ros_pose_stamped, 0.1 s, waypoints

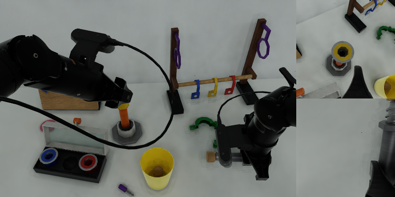R 326 -185 45, 19 -3 -98, 98 -5 19, 22. L 378 108 226, 50 -43 -76, -54 -83 11, 50. Camera 10 33 579, 70 2 -71, -1 -100 -4
right_pose: {position: {x: 0.3262, y: -0.1852, z: 0.0447}, orientation: {x: 0.722, y: 0.685, z: 0.058, w: 0.079}}
right_gripper: {position: 0.0217}
left_pose: {position: {x: 0.3777, y: 0.1079, z: 0.2263}, orientation: {x: 0.904, y: -0.247, z: 0.316, w: 0.150}}
left_gripper: {position: 0.0503}

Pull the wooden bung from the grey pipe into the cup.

right_pose: {position: {x: 0.3621, y: -0.1442, z: 0.0971}, orientation: {x: 0.687, y: 0.607, z: 0.381, w: 0.118}}
right_gripper: {position: 0.0000}
left_pose: {position: {x: 0.3447, y: 0.0095, z: 0.2485}, orientation: {x: 0.899, y: -0.222, z: 0.286, w: 0.245}}
left_gripper: {position: 0.0499}
